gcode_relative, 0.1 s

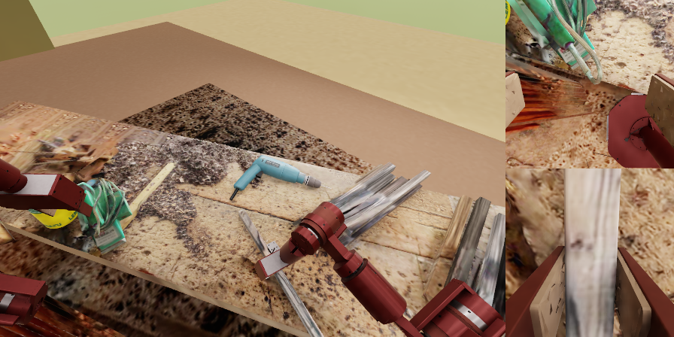R 426 -69 22, 23 13 -97, 48 -88 0, 22. L 447 417 270, 28 0 -96, -1 -100 0, 74. Base. Camera 129 0 729, 70 0 -71, 0 -100 1

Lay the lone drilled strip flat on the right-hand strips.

T1 G91 G1 X-2.3 Y-2.1 Z4.2 A-0.5 B0.4 C0.1 S0.0
